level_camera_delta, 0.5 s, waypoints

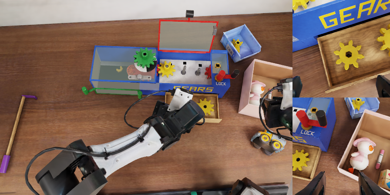R 354 677 259, -14 68 72, 99 4 15, 38. L 86 779 267, 16 76 63, 94 8 -34, 82. Camera 885, -1 93 37, 100 1 0

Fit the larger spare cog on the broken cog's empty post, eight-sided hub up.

R514483502504491498499 L574514515486506499500
